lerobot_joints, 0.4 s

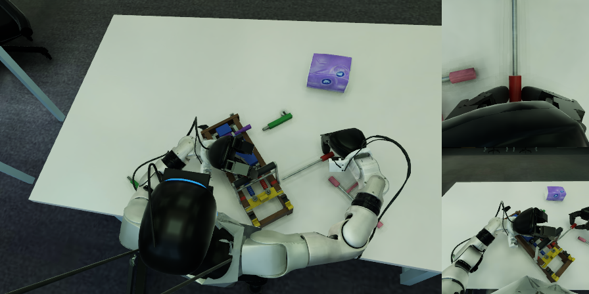R joints -31 -67 28 40 -17 -43 10, 330 -267 31, -5 34 -94, 79 59 17, 13, tips -27 77 127, -27 97 122, -56 44 53. L joints -42 20 -35 13 58 -60 45, 201 -79 137, -26 -82 -51, -48 -35 80, 17, tips 22 70 121, 27 98 122, 53 40 49. Camera -98 -164 902, 42 21 -88, 20 -97 -14
{"right_j1.pos": -31.3, "right_j2.pos": -66.6, "right_j3.pos": 27.6, "right_j4.pos": 39.8, "right_j5.pos": -17.3, "right_j6.pos": -42.6, "right_j7.pos": 10.0, "right_grip.pos": 14, "right_thumb_x.pos": -27.3, "right_thumb_y.pos": 76.5, "right_thumb_z.pos": 126.5, "right_index_x.pos": -26.9, "right_index_y.pos": 97.4, "right_index_z.pos": 121.5, "right_middle_x.pos": -56.1, "right_middle_y.pos": 43.9, "right_middle_z.pos": 53.3, "left_j1.pos": -42.3, "left_j2.pos": 20.2, "left_j3.pos": -34.6, "left_j4.pos": 13.1, "left_j5.pos": 58.2, "left_j6.pos": -60.3, "left_j7.pos": 45.5, "left_grip.pos": 17, "left_thumb_x.pos": 22.0, "left_thumb_y.pos": 70.3, "left_thumb_z.pos": 121.2, "left_index_x.pos": 26.8, "left_index_y.pos": 98.1, "left_index_z.pos": 122.3, "left_middle_x.pos": 52.7, "left_middle_y.pos": 40.3, "left_middle_z.pos": 48.7}

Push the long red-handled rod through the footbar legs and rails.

{"right_j1.pos": -31.3, "right_j2.pos": -66.6, "right_j3.pos": 27.6, "right_j4.pos": 39.8, "right_j5.pos": -17.3, "right_j6.pos": -42.6, "right_j7.pos": 10.0, "right_grip.pos": 0, "right_thumb_x.pos": -27.3, "right_thumb_y.pos": 76.5, "right_thumb_z.pos": 126.5, "right_index_x.pos": -27.0, "right_index_y.pos": 97.6, "right_index_z.pos": 121.6, "right_middle_x.pos": -56.1, "right_middle_y.pos": 43.9, "right_middle_z.pos": 53.2, "left_j1.pos": -41.4, "left_j2.pos": 19.7, "left_j3.pos": -35.2, "left_j4.pos": 14.8, "left_j5.pos": 62.8, "left_j6.pos": -60.6, "left_j7.pos": 49.7, "left_grip.pos": 0, "left_thumb_x.pos": 22.0, "left_thumb_y.pos": 70.3, "left_thumb_z.pos": 121.2, "left_index_x.pos": 26.9, "left_index_y.pos": 98.2, "left_index_z.pos": 122.3, "left_middle_x.pos": 52.7, "left_middle_y.pos": 40.3, "left_middle_z.pos": 48.7}
